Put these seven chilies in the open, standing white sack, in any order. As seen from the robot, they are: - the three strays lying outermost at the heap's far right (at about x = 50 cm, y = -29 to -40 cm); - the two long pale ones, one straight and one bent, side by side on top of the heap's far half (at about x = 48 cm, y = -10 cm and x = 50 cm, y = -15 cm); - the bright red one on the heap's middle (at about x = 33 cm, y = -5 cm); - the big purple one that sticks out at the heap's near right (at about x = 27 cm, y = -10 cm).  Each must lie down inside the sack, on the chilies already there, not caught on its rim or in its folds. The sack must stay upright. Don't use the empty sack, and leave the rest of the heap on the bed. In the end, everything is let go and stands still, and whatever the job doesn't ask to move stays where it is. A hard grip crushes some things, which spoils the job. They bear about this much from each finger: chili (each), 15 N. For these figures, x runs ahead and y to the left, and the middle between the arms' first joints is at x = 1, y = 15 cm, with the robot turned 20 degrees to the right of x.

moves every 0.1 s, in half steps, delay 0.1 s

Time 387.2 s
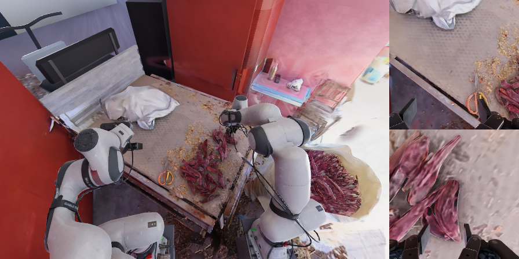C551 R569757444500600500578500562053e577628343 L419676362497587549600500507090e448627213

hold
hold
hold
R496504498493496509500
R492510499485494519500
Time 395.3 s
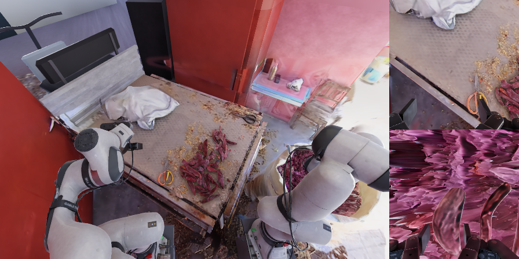C551 R678767330500600501594500535052e615608310 L419676362497587549600500507090e448627213

hold
hold
hold
hold
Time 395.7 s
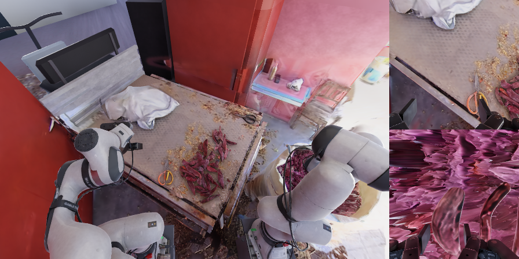C551 R679768330500600501594500535052e615608309 L419676362497587549600500507090e448627213

hold
R500478500
R500456500
R492408505
R484380505
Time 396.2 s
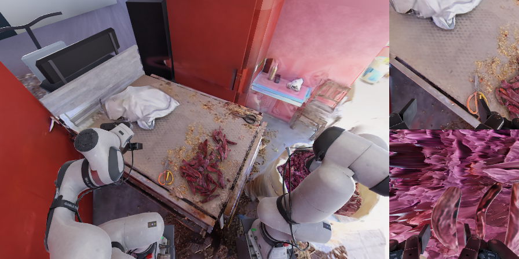C551 R679759331500600501594499535052e611605297 L419676362497587549600500507090e448627213

R465366519e446476298
R454362532500498500500e440494318
R434390553498490498494
R421424566496486500494
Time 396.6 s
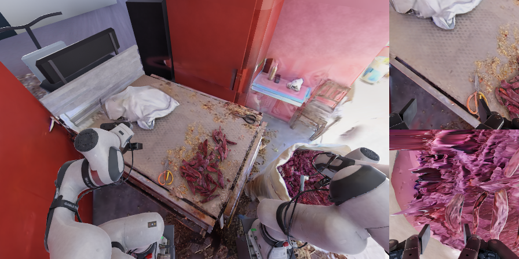C551 R670732338500600502592499539051e602602268 L419676362497587549600500507090e448627213

R410452581496484500495
R406454583500482500500
R402474584500480500500
R400486588500480500500
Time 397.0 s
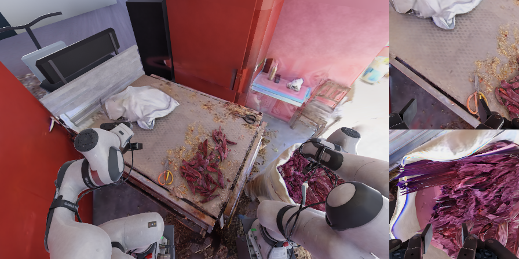C551 R651724356500600501585499552046e599602264 L419676362497587549600500507090e448627213

R401496590500478502500
R403500592500476500500
R403508590500476500500
R403512590500476500500
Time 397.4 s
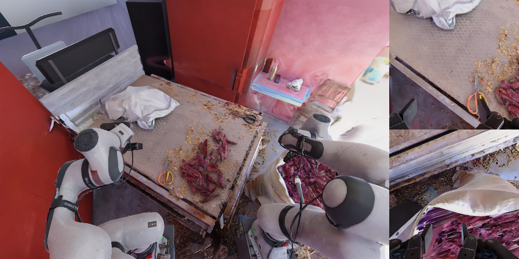C551 R629723375500600501574499567046e599601274 L419676362497587549600500507090e448627213

R407518589500476500500
R407524591500476500500
R407532589500478500500
R407536589500478500500
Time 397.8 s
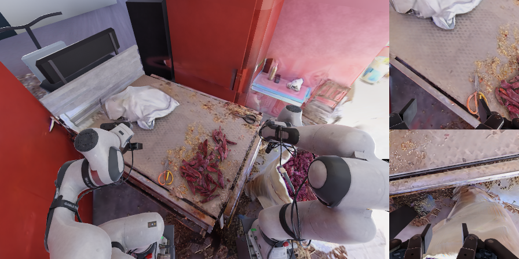C551 R609728394500600501561499579046e596601292 L419676362497587549600500507090e448627213

R408540587500480500500
R410544587500482500500
R414552585500486500500
R414556583500488500500
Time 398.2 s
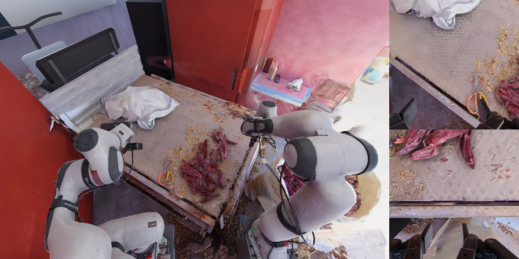C551 R589738411500600501549499587046e589606312 L419676362497587549600500507090e448627213

R422558576500492500500
R427556572
R440550561
R448544554
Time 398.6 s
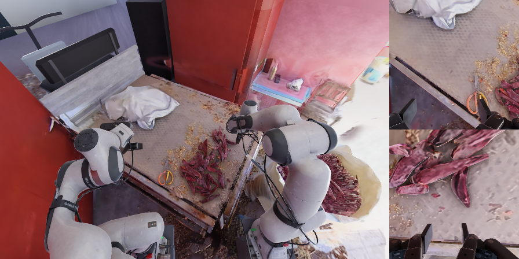C551 R574751426500600500546500589046e581615328 L419676362497587549600500507090e448627213

R461534541
R469528535
R480518522
R485512515
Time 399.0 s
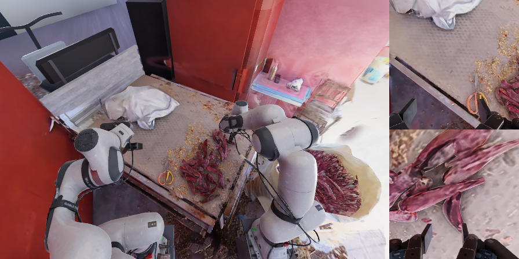C551 R567757433500600500546500589046e578621336 L419676362497587549600500507090e448627213

R494504506
hold
hold
hold
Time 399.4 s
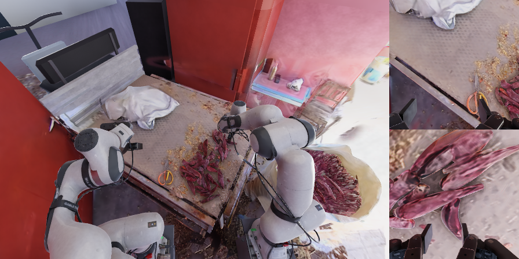C551 R566758433500600500546500589046e577624338 L419676362497587549600500507090e448627213

R500520502500502500500
R500542502
R500556504
R498550504
R498528504
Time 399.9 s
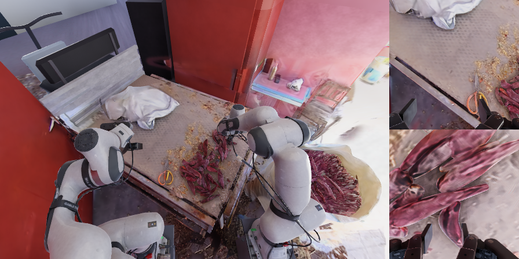C551 R566768433500600500547500588046e576627341 L419676362497587549600500507090e448627213

R500518502
R500512502
R500510502
R498506502500502500479
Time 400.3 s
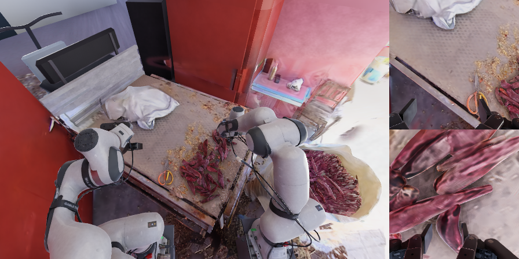C551 R566771433500600500547500588046e575629343 L419676362497587549600500507090e448627213

R498502502500502500479
R498500502500500500481
R500500500500500500492
hold
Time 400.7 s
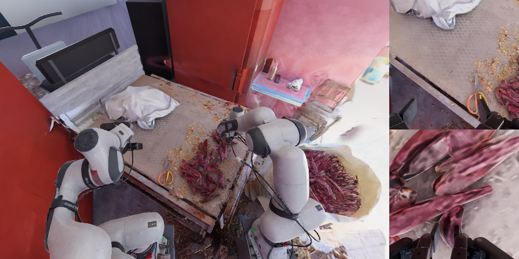C551 R566771434500600500547500588025e575629343 L419676362497587549600500507090e448627213

hold
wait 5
R500486500
R500472500
R500444498
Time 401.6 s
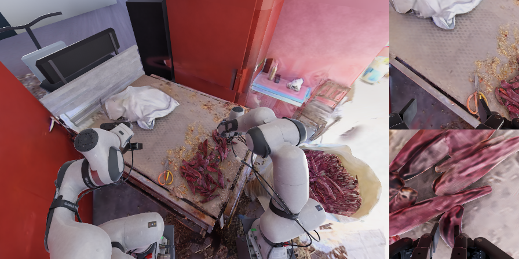C551 R566769434499600500547500588025e576628342 L419676362497587549600500507090e448627213

R502426498
R502426496
R502436496
R502470496
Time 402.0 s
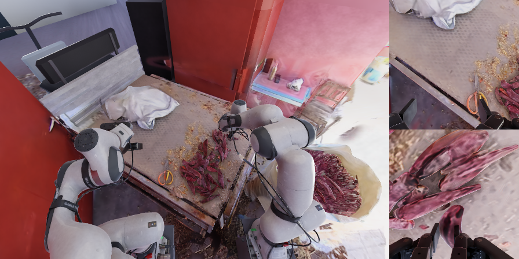C551 R566754434499600500547500588025e577622337 L419676362497587549600500507090e448627213

R500492498
R500506498
hold
hold
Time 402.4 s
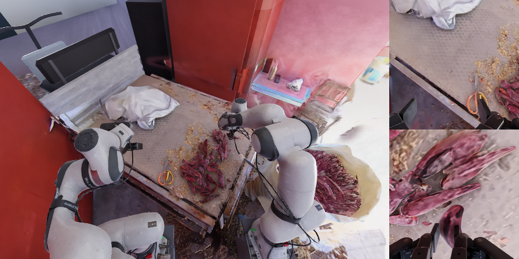C551 R566754434500600500547500588025e578620335 L419676362497587549600500507090e448627213

hold
R521474488
R540452477
R571422454500502502500
R586414445498506502500
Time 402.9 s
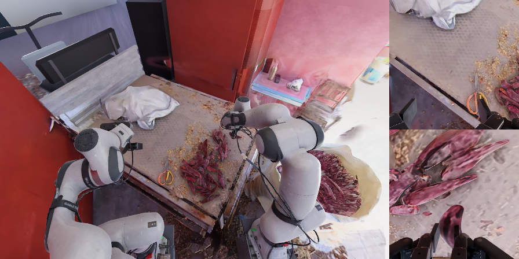C551 R573745430500600501548500588025e581615328 L419676362497587549600500507090e448627213

R596416438498510500500
R594422441500512500500
R596432438500516500500
R603438436500518500500
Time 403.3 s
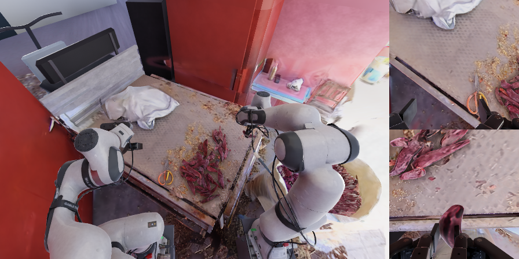C551 R594728418499600500557500582025e590606312 L419676362497587549600500507090e448627213

R607446436500518500500
R605454434500520500500
R609466429500522500500
R613474431500522498500
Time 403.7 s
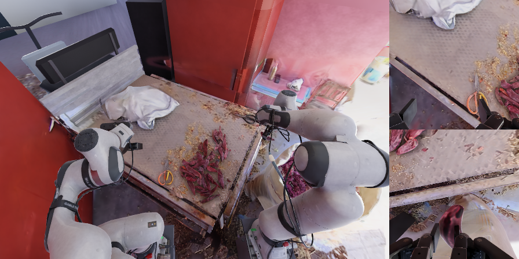C551 R621717402499600501571500570025e597601296 L419676362497587549600500507090e448627213

R615486431500520500500
R613492431500520500500
R613498431500520500500
R613500431500520500500
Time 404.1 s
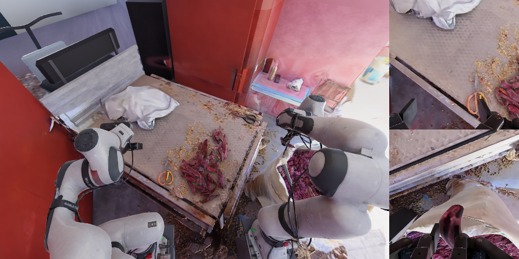C551 R646715388500600501582500558025e601600288 L419676362497587549600500507090e448627213

R611516433500518500500
R609530435500516500500
R588574451500514500500
R567606465500512500500
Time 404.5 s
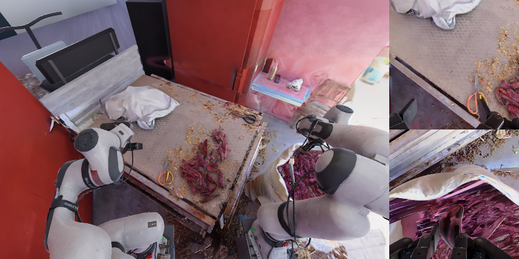C551 R665722375499600501588500548025e604601290 L419676362497587549600500507090e448627213

R539624483500508500500
R525618492
R512600499
R508590501
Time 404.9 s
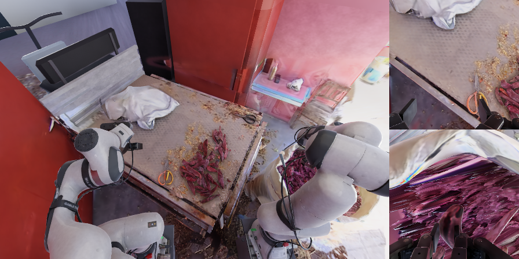C551 R671747372500600500590500544025e606605307 L419676362497587549600500507090e448627213

R500570504
R500556504
R502536504
R502524504
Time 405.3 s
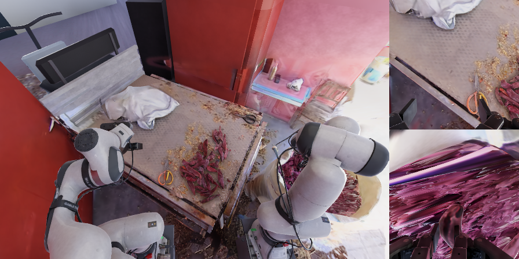C551 R671759372500600500590500545025e607610318 L419676362497587549600500507090e448627213

R500512504500500500510
R500506502500500500510
R502502502500500500508
hold
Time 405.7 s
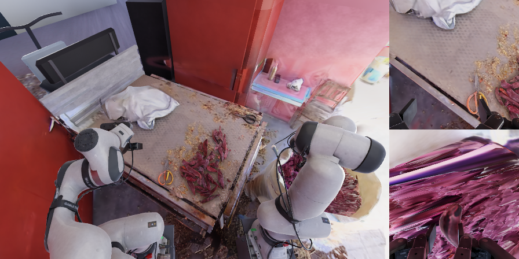C551 R671760372500600500590500545035e608611320 L419676362497587549600500507090e448627213

hold
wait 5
R500478500
R500456500
R488408497
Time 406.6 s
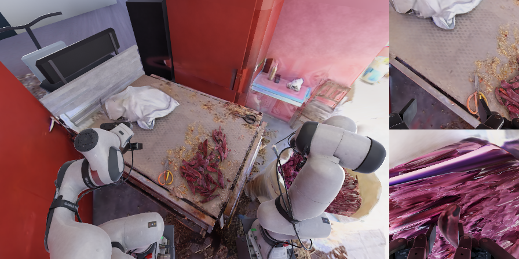C551 R672757373500600501589500545035e607609315 L419676362497587549600500507090e448627213

R475378494
R443376488500502500510
R421392486500506500510
R391426486498508498508
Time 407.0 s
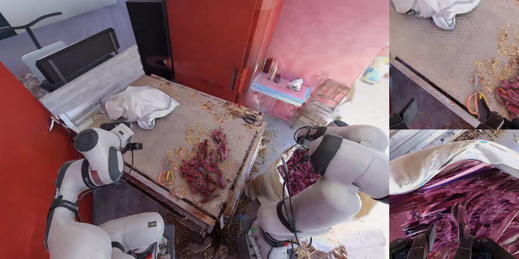C551 R662732372499600501590500543046e604602292 L419676362497587549600500507090e448627213

R377444487498512498500
R367468486500514498500
R367478486500514500500
R366492484500516500500
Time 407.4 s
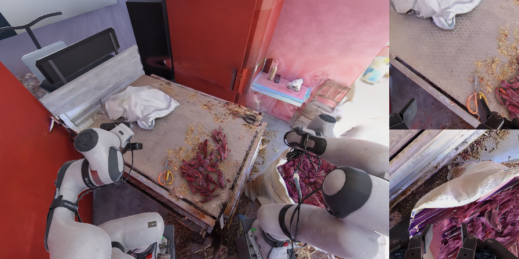C551 R635724370499600501594500534045e601601271 L419676362497587549600500507090e448627213

R365498486500518498500
R363510487500518498500
R363514489500518500500
R367524490502516500500
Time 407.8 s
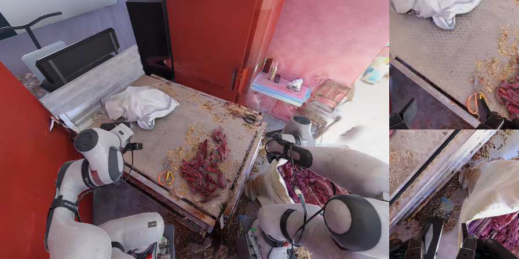C551 R603725367500600500598500520045e597602263 L419676362497587549600500507090e448627213

R369530490502516500500
R369540488500516500500
R371546490500516500500
R375556492500514500500
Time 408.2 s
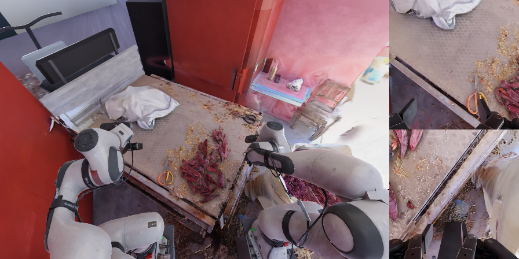C551 R579732365500600500599500510045e595602267 L419676362497587549600500507090e448627213

R377562491502512500500
R389564493502508500500
R397564494
R413558497
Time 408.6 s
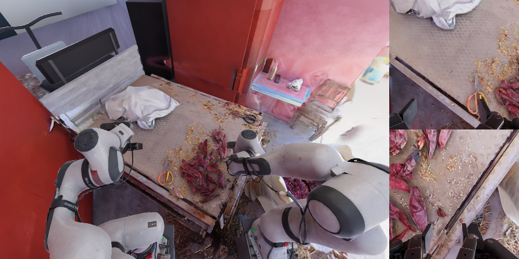C551 R555745363501600501600499505045e589600282 L419676362497587549600500507090e448627213

R426550498
R446540498
R456534497
R472524500
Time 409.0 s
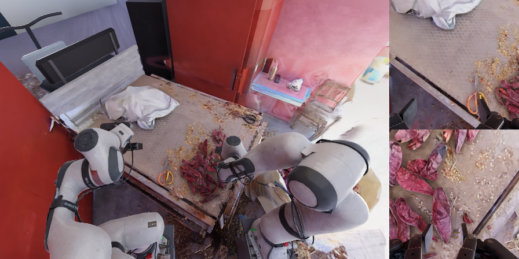C551 R543754362500600500600500505045e583601295 L419676362497587549600500507090e448627213

R480516500
R492506501
hold
hold
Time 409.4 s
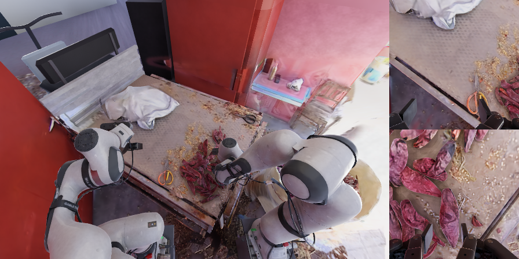C551 R540757362500600501600500505045e580602300 L419676362497587549600500507090e448627213

hold
R502524498
R502546498500498500500
R502560498
R502550504
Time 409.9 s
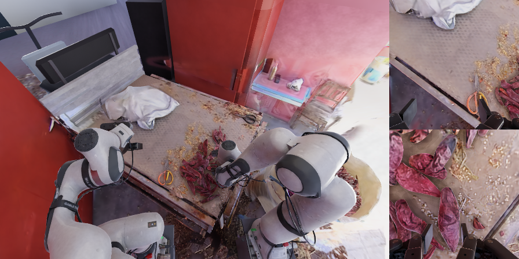C551 R540764361500600500600500506045e579604306 L419676362497587549600500507090e448627213

R500530504
R500522502
R500514500
R500510502
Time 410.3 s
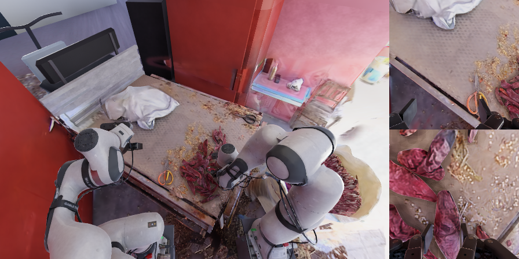C551 R540770362500600500600500506045e576607313 L419676362497587549600500507090e448627213

R500504502500500500490
R500502502500500500490
R500500500500500500492
hold
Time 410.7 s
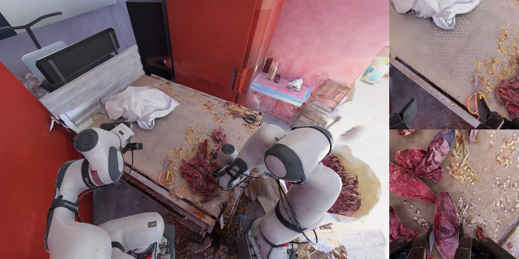C551 R540770362500600500600500506035e576607313 L419676362497587549600500507090e448627213

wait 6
R500486500
R500472500
R502444498
R504430496
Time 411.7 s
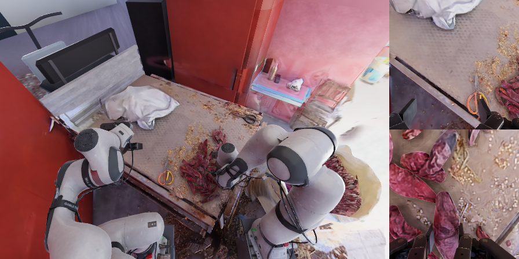C551 R540765362500600501600500506035e578605308 L419676362497587549600500507090e448627213

R504428496
R502436496
R502468498
R502492498
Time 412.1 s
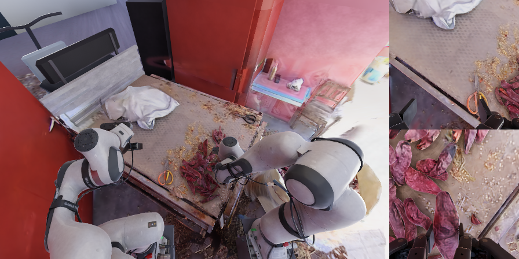C551 R540752362500600501600500506035e582601296 L419676362497587549600500507090e448627213

R502506498
hold
hold
hold
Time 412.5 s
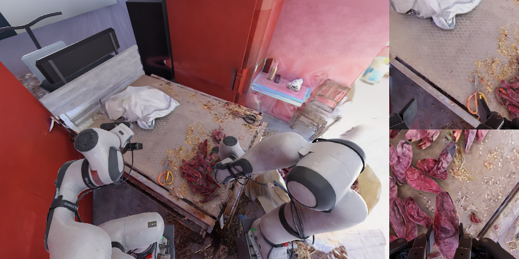C551 R540753362500600500600500506035e584601292 L419676362497587549600500507090e448627213

R526480494
R551462488
R587438477
R604430472
R616432469
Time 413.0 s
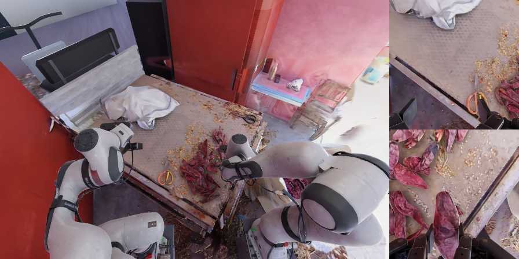C551 R556742359500600501600500506035e590601275 L419676362497587549600500507090e448627213

R616438471500496500500
R618448471
R622452471
R626458468498498500500
